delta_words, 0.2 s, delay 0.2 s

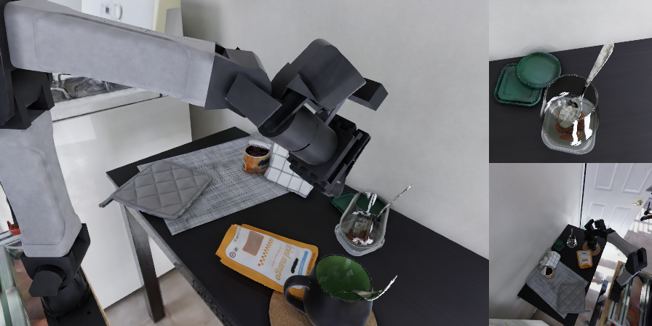R 142 292 389, 66 62 42, 52 2 -85, 30. Camera 510, 1 54 84, 100 -2 0

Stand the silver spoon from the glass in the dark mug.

R right 7 up 14 away 9 tipnear 1 close 1
